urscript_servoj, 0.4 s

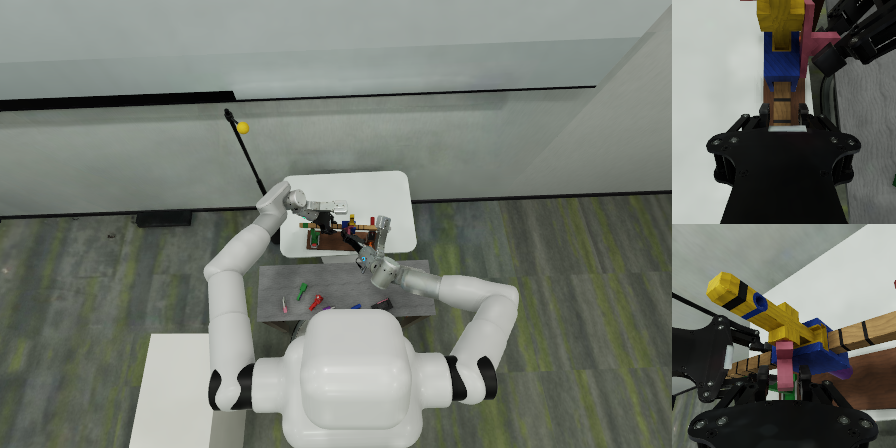R joints 48 38 -90 -100 110 -23 -31, 473 -24 204, 74 40 -54, -5 -77 -64, 25. L joints -70 16 97 -42 -34 5 -57, 515 30 173, -3 -50 -87, -100 8 -1, 29. Camera 37 14 1368, 38 0 -93, -4 -100 -2
servoj([0.8355, 0.6563, -1.5794, -1.7440, 1.9242, -0.4073, -0.5406]) # right
rq_move(165) # right
servoj([-1.2183, 0.2717, 1.6898, -0.7335, -0.5928, 0.0808, -0.9981]) # left
rq_move(149) # left

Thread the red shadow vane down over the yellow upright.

servoj([0.8313, 0.7398, -1.5892, -1.8654, 1.9020, -0.4321, -0.5767]) # right
rq_move(162) # right
servoj([-1.2750, 0.3594, 1.6806, -0.8469, -0.6039, 0.1225, -1.0213]) # left
rq_move(147) # left
